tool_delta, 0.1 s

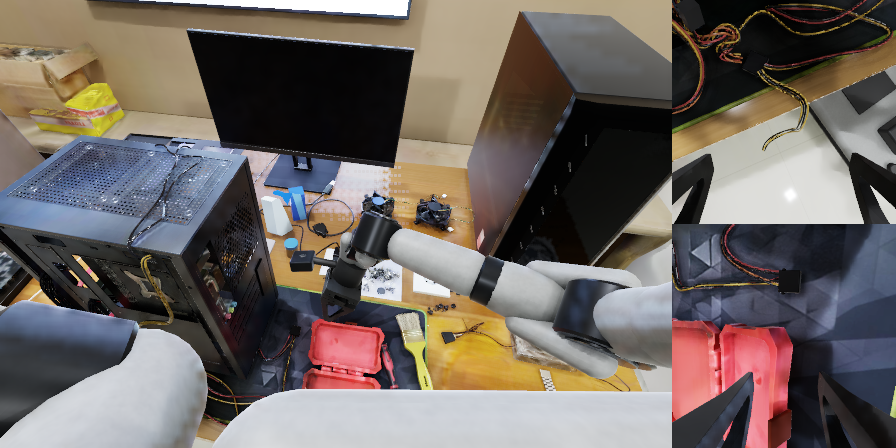R -10 604 346, -34 91 -22, 13 28 95, 42. L -340 597 122, 29 86 41, 82 0 -58, 88. Base. Camera 689, 0 72 70, 100 0 0

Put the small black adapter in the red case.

R495499495499500500495 L500500500500500500502 B500500500
